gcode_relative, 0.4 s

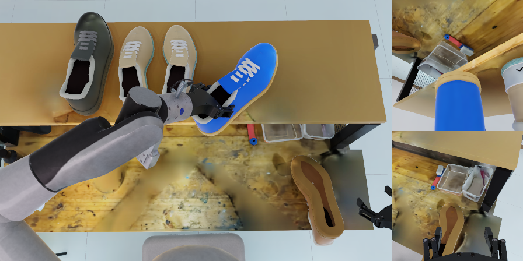R 249 -433 274, 75 30 -58, 37 -93 0, 69. L 465 -62 372, 40 -59 -70, 73 67 -14, 64. Camera 151 -7 1118, 31 -1 -95, -1 -100 0

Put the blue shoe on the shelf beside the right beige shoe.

T2 G91 G1 X51.9 Y-7.4 Z-0.7 A4.5 B1.6 C17.3 S22.6
